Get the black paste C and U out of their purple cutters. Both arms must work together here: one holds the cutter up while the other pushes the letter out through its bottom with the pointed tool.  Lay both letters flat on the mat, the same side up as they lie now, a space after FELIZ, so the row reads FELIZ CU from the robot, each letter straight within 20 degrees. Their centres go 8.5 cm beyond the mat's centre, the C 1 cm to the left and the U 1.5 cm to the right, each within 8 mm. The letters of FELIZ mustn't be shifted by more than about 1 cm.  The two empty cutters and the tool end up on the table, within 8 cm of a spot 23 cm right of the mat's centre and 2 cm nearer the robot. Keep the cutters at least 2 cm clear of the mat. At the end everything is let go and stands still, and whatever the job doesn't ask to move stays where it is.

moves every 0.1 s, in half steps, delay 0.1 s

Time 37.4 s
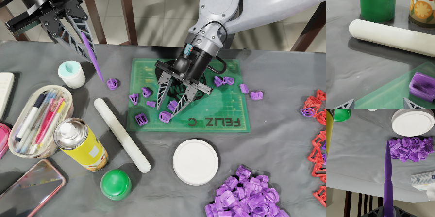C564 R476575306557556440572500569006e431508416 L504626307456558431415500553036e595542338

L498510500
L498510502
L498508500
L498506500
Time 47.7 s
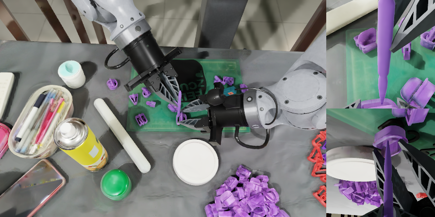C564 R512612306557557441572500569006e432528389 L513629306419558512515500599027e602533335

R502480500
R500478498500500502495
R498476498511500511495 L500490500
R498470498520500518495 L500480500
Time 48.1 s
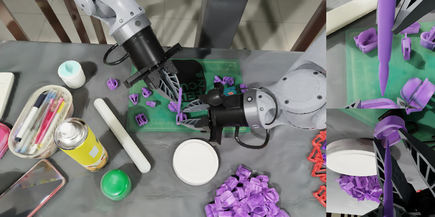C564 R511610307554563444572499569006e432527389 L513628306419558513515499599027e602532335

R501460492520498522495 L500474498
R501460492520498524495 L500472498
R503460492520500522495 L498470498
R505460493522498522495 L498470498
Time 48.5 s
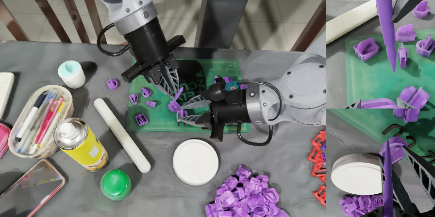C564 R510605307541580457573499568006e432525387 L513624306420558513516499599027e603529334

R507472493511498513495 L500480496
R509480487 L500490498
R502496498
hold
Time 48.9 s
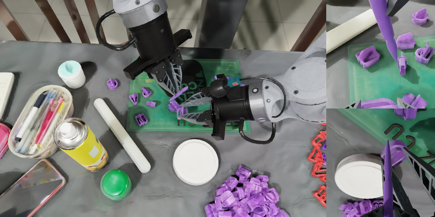C564 R510602306537585461572500569006e433526383 L513621306420558513516500599027e604526334

hold
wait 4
R490502505504502500495e499496506
R455508512510514497495e490484525
R408512523518528496495e483470554
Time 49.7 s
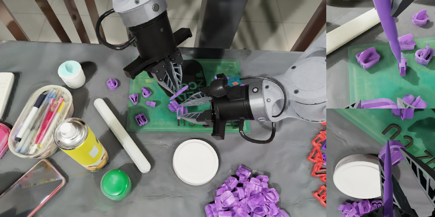C564 R509602308537585463574496567006e432523387 L513621306419558513515500599027e605526333

R365512535524542494495e479456580
R342506547525554490495e483446600
R329498558525564488495e492440613
R329482562521568484495e503438620
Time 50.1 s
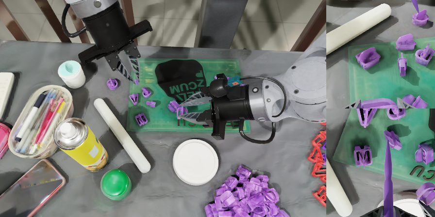C564 R482603317533588467591479535006e430515403 L513621306419558513515500599027e605526333

R337470561512568483495e515442619
R351464560506566483495e524448612
R375464556503558484495e529456596
R404468545501544488495e527468574
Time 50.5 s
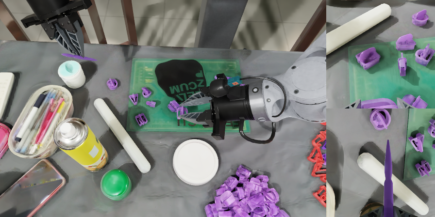C564 R455596329530586459593463492006e433505422 L513621306419558513515500599027e605526333

R438480530499528494495e520480544
R471490513500512498495e510492519
R490498505
R496500500
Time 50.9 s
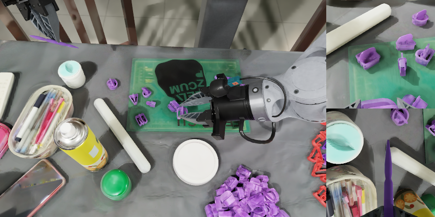C564 R448594333528585456590461481006e435502430 L513621306419558513515500599027e605526333

R496500500
R496500500
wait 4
L492500501e496502500
L472500507498496502490e488504499
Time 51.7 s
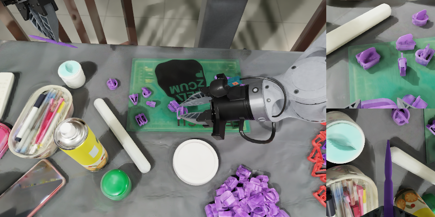C564 R447594333528585456590461481006e435502430 L513621306419558512515499599027e604526333

L447500515499492506490e476506500
L423502533501490508490e466508499
L410504545503488506490e456510500
L401504557503486506490e450510503
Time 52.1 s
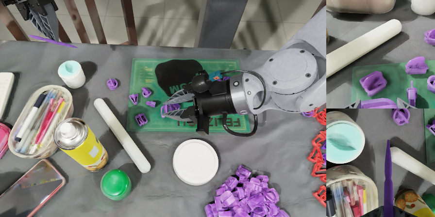C564 R447594333528585456590461481006e435502430 L499621309416555504505501600027e598527334

L400500566503484506490e446510505
L405504575504482504490e444510507
L411506583504482502490e443512509
L424506587504484498490e443510511
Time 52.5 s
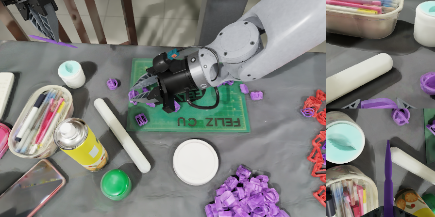C564 R447594333528585456590461481006e435502430 L481621320415552491489500599027e588529335

L436506588504484496490e445508513
L450506585502486496490e449508515
L463506582502490496490e455508514
L474506569501492494490e463506513
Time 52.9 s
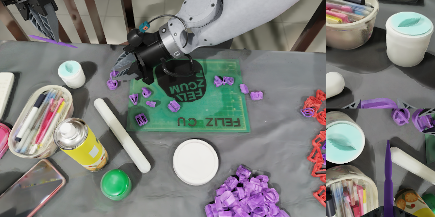C564 R447594333528585456590461481006e435502430 L471623335419555481477500597027e578531337

L483504554502496496490e473504511
L489502535502498498490e483502508
L496500516e492502503
L497500506
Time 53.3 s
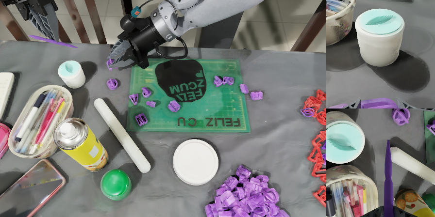C564 R447594333528585456590461481006e435502430 L469623342421558479474500597027e574531339

L498500504
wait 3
R500500500503514494495 L498512502
R500500500507528489495 L498522502
R500500500507532487495 L500524500
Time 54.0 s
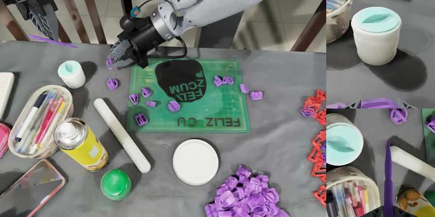C564 R447594333526585455586458470006e436502430 L468625342421558479474500597027e575533339

R504500500507532487495 L500518500e516534504
R502502500507532487495 L500514500e522536504
R504502502507532485495 L502514496
R502502504509532485495 L502514496
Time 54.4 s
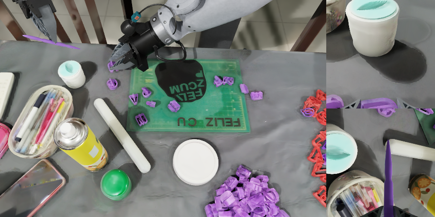C564 R447593332524585452571451449006e436501431 L468628342421558479475500597027e576538340

R502502504509532487495 L500514498
R502502502507532487495 L500512498e513526505
R504502502507532485495 L500510500e517528506
R502502504507532485495 L502510496
